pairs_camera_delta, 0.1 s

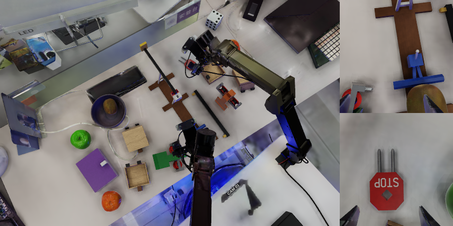R 115 -227 1095, -34 -2 94, 56 -80 19, 59. L 68 91 959, -22 -29 93, 91 -40 10, 78. Camera 1062, 1 -23 -97

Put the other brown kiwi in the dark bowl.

R: position x=+0 y=+2 z=-3 rotation rx=-0.5 ry=-0.2 rz=-0.3 grip=-1 | L: position x=+19 y=+11 z=-1 rotation rx=-0.4 ry=-0.5 rz=-1.7 grip=+1
